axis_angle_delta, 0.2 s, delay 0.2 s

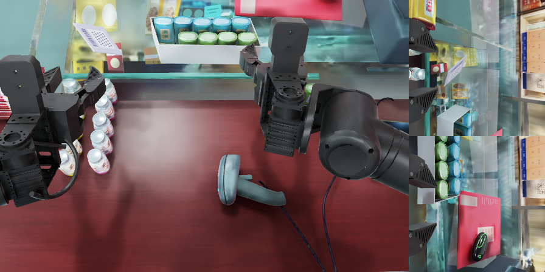R 586 -142 203, 82 -2 -58, -3 -100 -1, 55. L 518 209 230, 82 0 -57, 0 -100 0, 56. Camera 149 2 868, 37 -3 -93, -1 -100 2

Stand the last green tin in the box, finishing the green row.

right position: -1.4 -6.0 -1.8; rotation: -0.03 -0.23 -0.97 1.3; gripper: 5.6
left position: 0.0 0.0 0.0; gripper: 5.6
